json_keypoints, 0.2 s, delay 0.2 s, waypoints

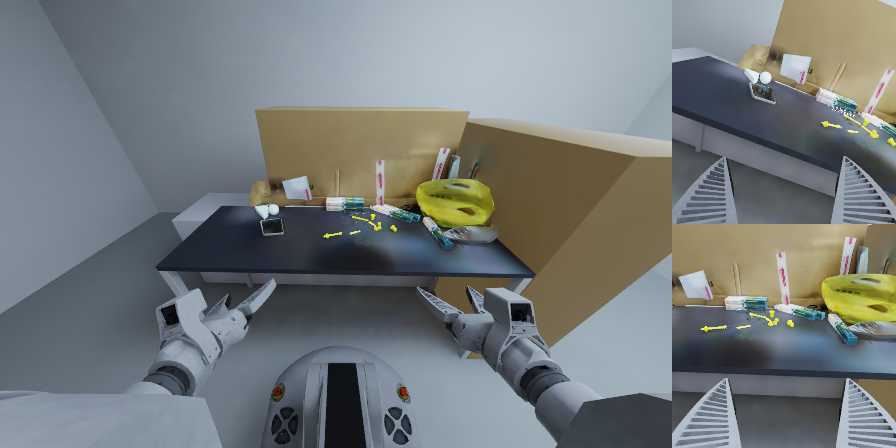R 207 -260 155, 92 1 -39, 1 -100 2, 119. L 208 245 152, 92 -3 -39, 11 -93 34, 119. Base. Camera -116 23 578, 83 0 -55, 0 -100 1
{"right": {"points": [96.6, -260.6, 202.5, 205.9, -190.4, 153.9, 207.8, -329.4, 156.4]}, "left": {"points": [97.5, 249.1, 198.3, 215.7, 179.9, 175.8, 200.6, 309.8, 128.1]}, "base": [0.0, 0.0, 0.000]}

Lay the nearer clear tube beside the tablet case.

{"right": {"points": [96.6, -260.6, 202.5, 205.9, -190.5, 153.9, 207.8, -329.3, 156.4]}, "left": {"points": [97.5, 249.1, 198.3, 215.7, 180.1, 175.8, 200.6, 309.7, 128.1]}, "base": [27.3, 11.1, 0.000]}
